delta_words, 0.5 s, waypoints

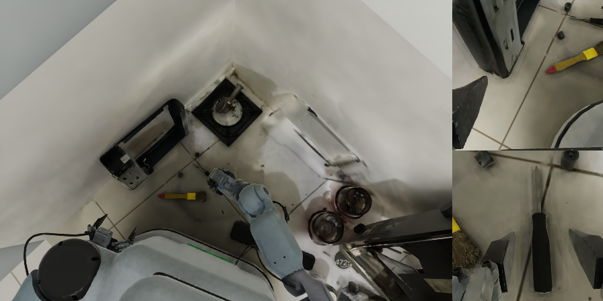R -54 1316 110, -48 82 32, 55 0 84, 49. L -329 1092 -49, 26 71 65, 93 0 -37, 101. Camera 1358, 0 99 16, 100 0 0

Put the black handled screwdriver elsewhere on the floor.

R left 2 down 34 near 1 tipaway 0 close 1 L tipaway 0
